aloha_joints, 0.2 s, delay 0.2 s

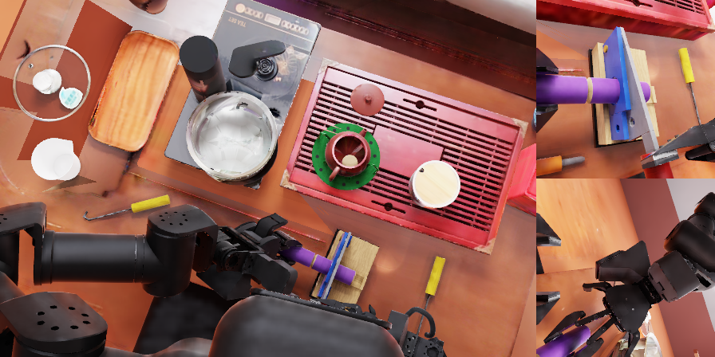R joints 42 -37 24 -103 -14 -19 46, 100 -53 133, 13 97 -22, 94 -20 -29, 42. L joints -19 48 -85 -118 -8 30 -18, 210 5 58, 13 -62 -77, -93 19 -31, 29. Camera 156 37 1252, 15 3 -99, 21 -98 0
[-0.336, 0.840, -1.485, -2.060, -0.146, 0.520, -0.317, 0.28, 0.741, -0.642, 0.423, -1.789, -0.252, -0.337, 0.810, 0.40]

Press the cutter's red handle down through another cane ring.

[-0.336, 0.840, -1.485, -2.060, -0.146, 0.520, -0.317, 0.00, 0.737, -0.641, 0.425, -1.780, -0.250, -0.337, 0.813, 0.40]
